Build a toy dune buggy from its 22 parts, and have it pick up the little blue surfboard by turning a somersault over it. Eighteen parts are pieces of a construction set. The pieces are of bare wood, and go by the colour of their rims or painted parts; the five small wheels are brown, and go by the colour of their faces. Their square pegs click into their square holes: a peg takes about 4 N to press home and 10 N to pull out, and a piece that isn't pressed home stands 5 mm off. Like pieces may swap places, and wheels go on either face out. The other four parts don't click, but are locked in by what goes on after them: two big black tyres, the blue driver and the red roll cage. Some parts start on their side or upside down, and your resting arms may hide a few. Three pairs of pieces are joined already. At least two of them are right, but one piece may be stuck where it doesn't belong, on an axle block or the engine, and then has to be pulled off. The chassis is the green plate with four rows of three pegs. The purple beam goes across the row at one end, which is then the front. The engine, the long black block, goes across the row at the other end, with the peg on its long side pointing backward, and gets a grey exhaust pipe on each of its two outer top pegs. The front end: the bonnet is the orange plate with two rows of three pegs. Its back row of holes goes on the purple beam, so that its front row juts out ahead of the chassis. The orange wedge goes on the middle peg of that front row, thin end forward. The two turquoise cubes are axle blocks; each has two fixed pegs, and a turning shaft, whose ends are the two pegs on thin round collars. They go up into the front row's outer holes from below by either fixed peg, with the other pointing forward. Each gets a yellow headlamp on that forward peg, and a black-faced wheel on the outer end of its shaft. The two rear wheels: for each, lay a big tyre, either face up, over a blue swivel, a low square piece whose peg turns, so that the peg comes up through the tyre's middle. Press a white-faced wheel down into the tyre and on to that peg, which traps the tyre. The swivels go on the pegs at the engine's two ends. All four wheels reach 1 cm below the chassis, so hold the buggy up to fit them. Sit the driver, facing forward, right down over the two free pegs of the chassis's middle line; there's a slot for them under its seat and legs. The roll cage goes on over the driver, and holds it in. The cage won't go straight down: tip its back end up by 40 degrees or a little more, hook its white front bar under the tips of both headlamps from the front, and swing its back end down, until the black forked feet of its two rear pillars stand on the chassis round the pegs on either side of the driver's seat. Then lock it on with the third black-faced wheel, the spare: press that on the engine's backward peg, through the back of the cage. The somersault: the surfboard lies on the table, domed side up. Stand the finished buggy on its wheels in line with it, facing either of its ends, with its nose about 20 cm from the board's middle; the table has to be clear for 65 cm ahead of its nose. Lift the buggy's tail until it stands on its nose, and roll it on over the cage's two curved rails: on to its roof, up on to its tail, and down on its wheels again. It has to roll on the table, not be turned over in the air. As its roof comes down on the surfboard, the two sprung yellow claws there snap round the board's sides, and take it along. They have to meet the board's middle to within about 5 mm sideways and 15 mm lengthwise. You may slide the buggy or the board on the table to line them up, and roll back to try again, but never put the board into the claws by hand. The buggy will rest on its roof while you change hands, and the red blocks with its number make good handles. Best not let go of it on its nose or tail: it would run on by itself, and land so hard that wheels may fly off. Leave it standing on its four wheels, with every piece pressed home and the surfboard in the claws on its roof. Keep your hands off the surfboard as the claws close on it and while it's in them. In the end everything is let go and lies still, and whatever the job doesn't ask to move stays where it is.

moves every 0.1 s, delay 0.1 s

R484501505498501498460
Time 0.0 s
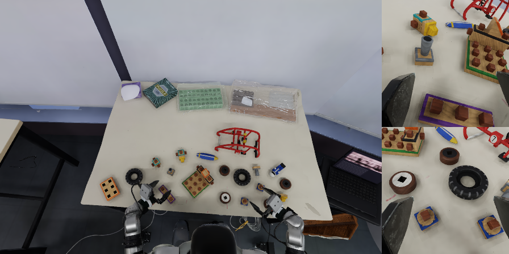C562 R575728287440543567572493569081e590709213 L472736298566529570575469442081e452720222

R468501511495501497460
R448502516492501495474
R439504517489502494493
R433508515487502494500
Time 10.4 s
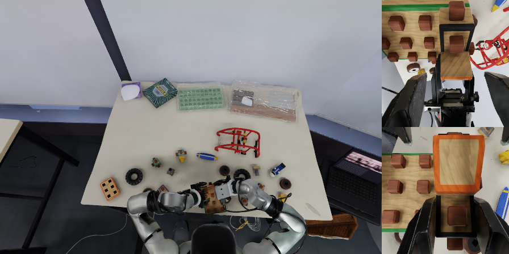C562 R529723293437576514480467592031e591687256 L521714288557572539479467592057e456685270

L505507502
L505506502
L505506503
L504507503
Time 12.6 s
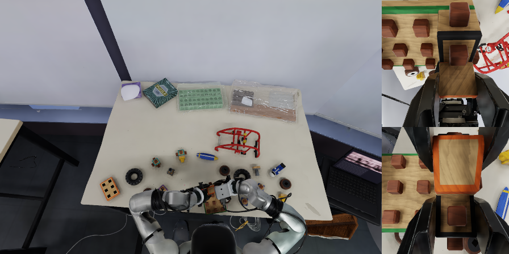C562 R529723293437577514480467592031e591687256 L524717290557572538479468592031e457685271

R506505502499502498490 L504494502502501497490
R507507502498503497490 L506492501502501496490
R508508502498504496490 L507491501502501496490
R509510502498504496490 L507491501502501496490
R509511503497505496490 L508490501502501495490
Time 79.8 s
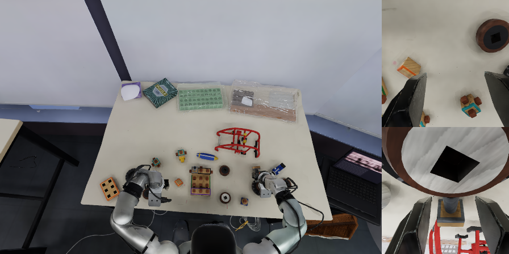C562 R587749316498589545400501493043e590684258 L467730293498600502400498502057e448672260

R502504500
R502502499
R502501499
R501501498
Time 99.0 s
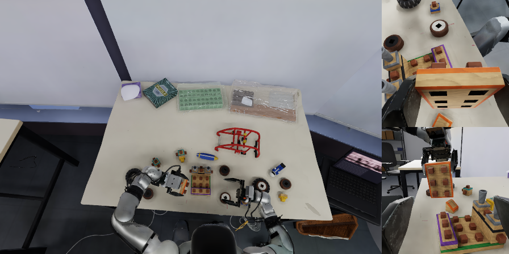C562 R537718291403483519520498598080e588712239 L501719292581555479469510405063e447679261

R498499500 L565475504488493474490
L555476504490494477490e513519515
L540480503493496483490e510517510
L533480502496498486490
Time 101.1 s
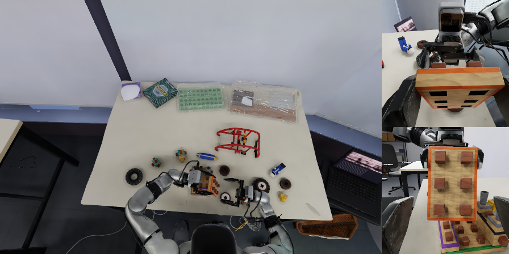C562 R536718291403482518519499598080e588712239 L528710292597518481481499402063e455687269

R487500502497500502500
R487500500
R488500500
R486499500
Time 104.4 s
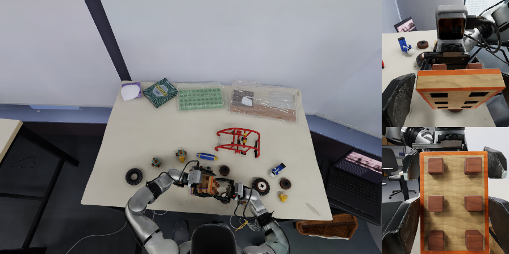C562 R526716293404480519519502598063e585714242 L528710292597518481481499402080e454686268

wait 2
L490488501500499501500
L480476503
L461477503498493503500
L450486500496489504500
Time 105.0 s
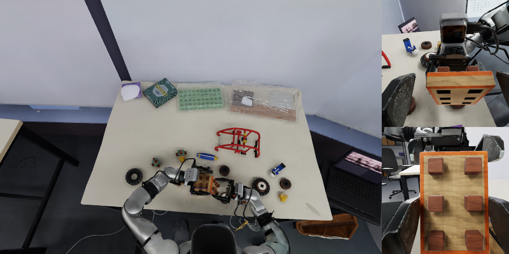C562 R526716293404480519519502598063e585714242 L522704294597519485484500401080e450683264

R497505499500499491490 L440498497495487505500
R493509498499498482490 L440506495495488505500
R488515495498497471490 L438512495495487505500
R485518493497496467490 L437512496495487505500
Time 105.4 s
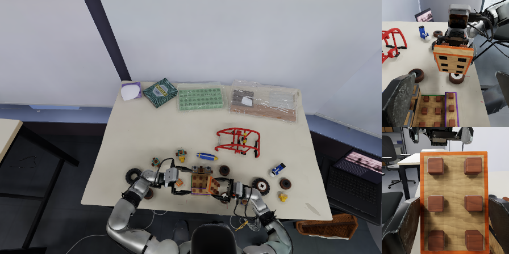C562 R525718293402494518518500598063e587711244 L502703295597525498499496400080e443678254

R484521493496496464490 L436511498496486505500
R485523493496497464490 L435512498495486505500
R487524493495497463490 L442511498496487505500
R489525493495498462490 L450510498496488505500
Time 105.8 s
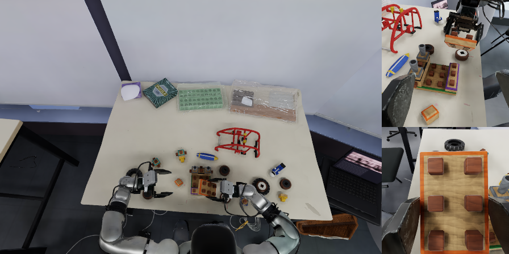C562 R518723291409540512511496599063e589700252 L479706295594531513516492402080e440676245

R491526493495498462490 L463508498497491504500
R492527492495499462490 L470507498497493503500
R496524493494499467490 L482505498498495501500
R500522495495500471490 L489505499498497501500
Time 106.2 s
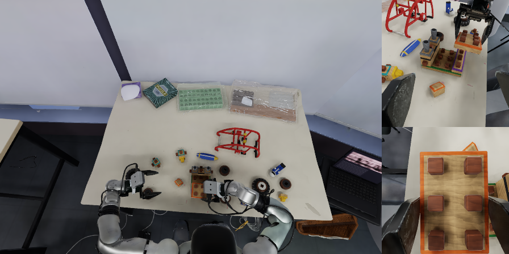C562 R513729289433574506504495600063e582693264 L469707295592534520524492403080e439676244

R503519499496502479490 L495505498
R503516500497502486490 L495505498
R503513502498502493490e490506503 L496505498
R501511502500502497490 L496505498
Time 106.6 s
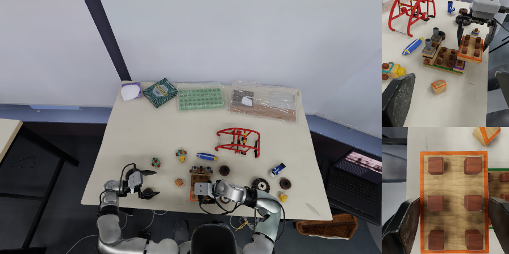C562 R514735287449586502503500600063e574691270 L469708295592534520524491403080e439677244

R500505505 L497503499
R500500506 L498502499
R499497505 L499501499
R499498504
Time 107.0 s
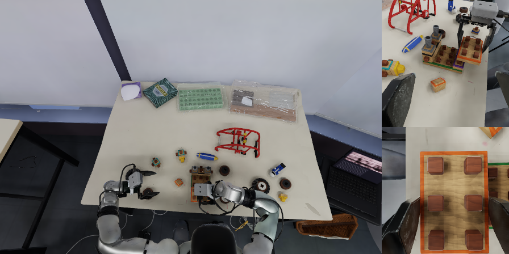C562 R514737287450587502504500600063e573693270 L468708295592535520525491404080e439677244

R499498504
R499498504
R499498504
R499499503
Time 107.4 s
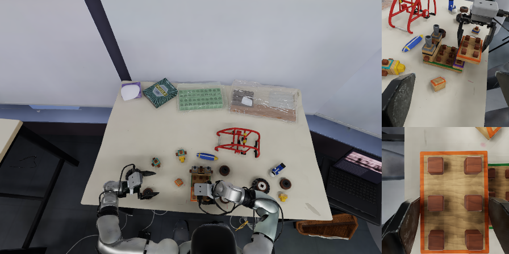C562 R514737288450587503504499600063e573693270 L468708294592535521525490404080e439676244

hold
hold
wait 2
R500503500499499501490
R500506500499499502490
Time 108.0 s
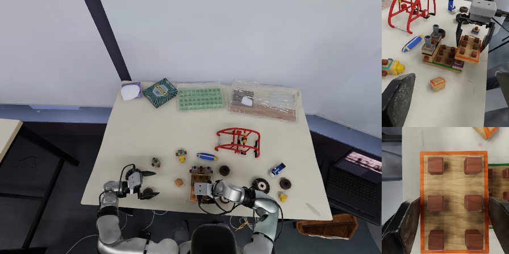C562 R514737289450586504505499600063e573693270 L468708294592535520525490404080e439676244

R500507500
R502508500
R501506500
R501505499
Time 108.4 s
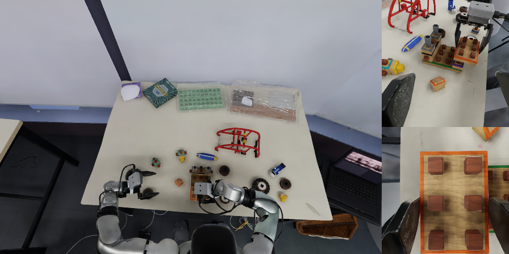C562 R513739289448585503504499600063e574694270 L468708294592535520525490404080e439676244

R501505498
R501505498
R501505498
R501506498
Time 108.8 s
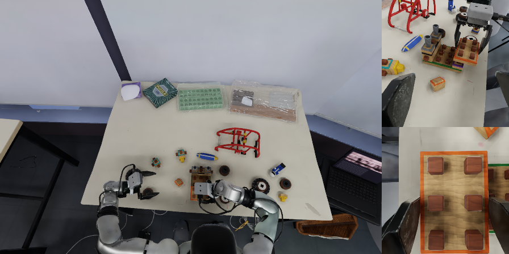C562 R514739289448585503505499600063e574695270 L468708294592535520525490404080e439676244

R501506498
R500506498
R500506498
R500505498
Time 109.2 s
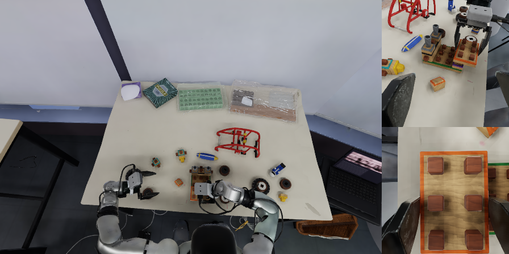C562 R514741289448585503504499600063e574695269 L468708294592535520525490404080e439676244

R501504498
R501502498
R501502498
R501502498
R501502498
R501502498
R501502499
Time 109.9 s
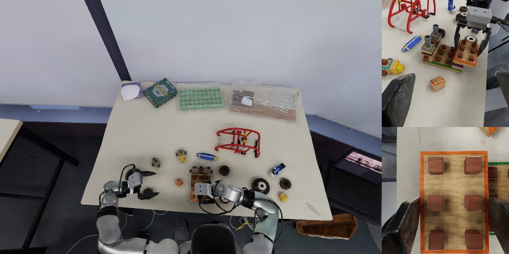C562 R514741289448586503504499600063e574695269 L468708294592535520525490404080e439676244

R500501499
hold
hold
R503507498498500499490
R505514497497501497490
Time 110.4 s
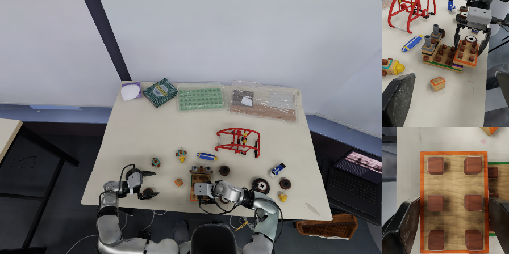C562 R514742289448585503504499600063e574696269 L468708294592535520525490404080e439676244

R508516495496501496490
R511518493495502494490
R512518492494502493490
R514520491493503492490
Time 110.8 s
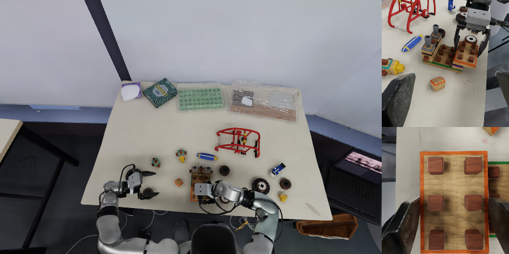C562 R514743289448585502504500600063e574696269 L468708294592535520525490404080e439676244

R513517491494503493490
R513516491494503494490
R504507496498501498490
R497498502502499501490
R497499502
hold
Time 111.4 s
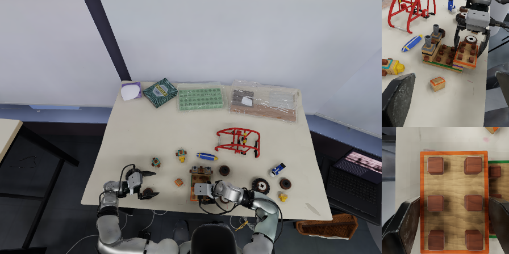C562 R514743289448585502504500600063e574696269 L468708294592535520525490404080e439676244

hold
hold
hold
R500501500500501500519 L505508503496496507478
R500501500500501500519 L510516505493492515478
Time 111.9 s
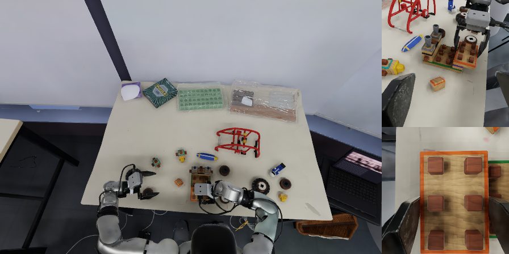C562 R514743289448586502504500600067e574695269 L468709295591537521527490404071e439676243

R505484500500501500513 L517526508488489524487
R509465501 L521532509486488529500
R529462501500505503500 L521535509484486532500
R546469500500509504500 L520536508484485533500
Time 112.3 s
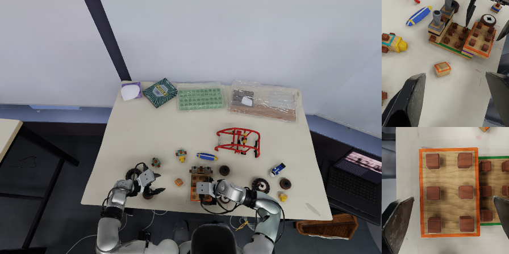C562 R518736290449586504507499600080e579692266 L475718297571565526544488411059e440674244

R560480500501512505500 L519535508484485533500
R559483499503510506500 L518534507484485533500
R560485500503510506500 L514528504486487527500
R560484503504509506500 L508523502488489523500
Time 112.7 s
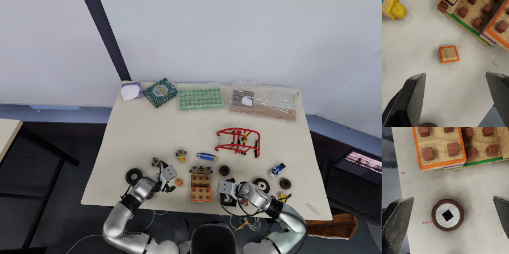C562 R543732288448585513524500597080e593685251 L483730300537591521560494421059e444674254

R560484505505509506500 L502518504493491515500
R563485508506510505500 L503515505497494509500
R553485508506508505500 L500508504500497504500e504509508
R544486508505507505500 L501503502e502507504
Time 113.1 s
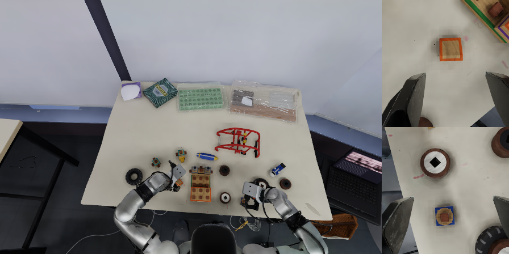C562 R565730287447582521536499593080e598676237 L483737300522596516567497426059e449676263

R532488507504506504500 L501497505
R527491506503506503500 L502495507503501501500
R516495503502504502500 L502497505
R509497502501503501500 L502497504
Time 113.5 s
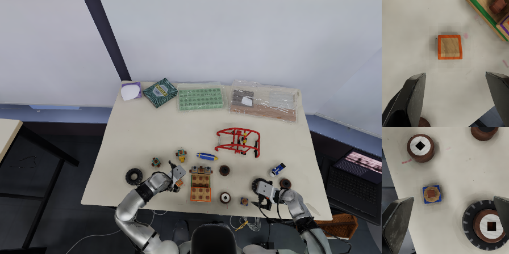C562 R574727289445579527540497592080e598673234 L483737299522596515567497426059e449677263

R504497501 L501497504
R504498501 L501498503
R504498501 L500499502
R504498501
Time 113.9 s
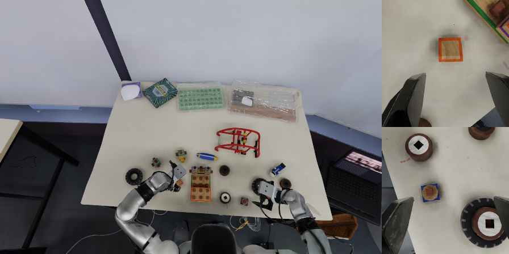C562 R574727289445579527541496591080e598672234 L484736300522596517567498426059e450677263

R503498501
hold
hold
hold
